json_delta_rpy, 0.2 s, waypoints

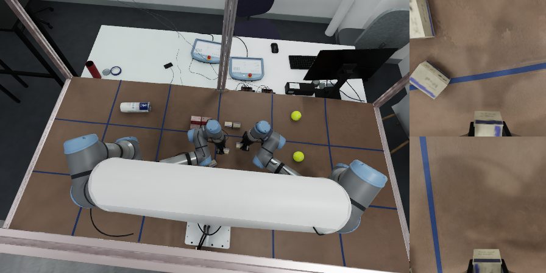R 502 -180 75, 1 24 -97, -100 0 -1, 36. L 458 -57 74, -5 -27 -96, 98 -19 0, 36. Camera -162 29 1573, 43 3 -90, 9 -100 1

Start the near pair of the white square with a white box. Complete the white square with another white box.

{"right": {"position": {"x": 3.9, "y": 0.4, "z": 0.2}, "grip": 0.00}, "left": {"position": {"x": 4.2, "y": -0.8, "z": 0.2}, "grip": 0.00}}
